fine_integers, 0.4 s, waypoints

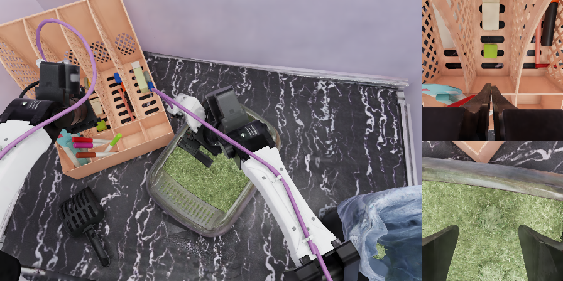R 458 59 96, 21 59 -78, 94 -35 -1, 81. L 460 360 121, 44 27 -85, 52 -86 0, 0. Camera 229 2 775, 33 5 -94, 15 -99 0
45769,5923,9630,-21721,-15084,-7572,8127,46017,35976,12099,-27819,-7740,-7817,0

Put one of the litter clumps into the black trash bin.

46022,5656,3880,-21649,-15133,-7470,8154,46022,35948,12084,-27821,-7738,-7815,0
